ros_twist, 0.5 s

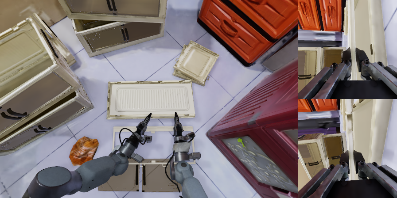R 519 -159 71, 97 15 -18, -18 -2 -98, 10. L 502 -24 71, 89 -44 -15, -18 -2 -98, 10. Camera 323 -36 1016, 27 3 -96, 9 -100 0

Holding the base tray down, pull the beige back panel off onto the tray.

right_twist: {linear: {x: 0.003, y: 0.000, z: -0.005}, angular: {x: 0.00, y: 0.00, z: 0.00}}
right_gripper: {position: 0.000}
left_twist: {linear: {x: 0.001, y: -0.001, z: -0.006}, angular: {x: 0.00, y: 0.00, z: 0.00}}
left_gripper: {position: 0.000}
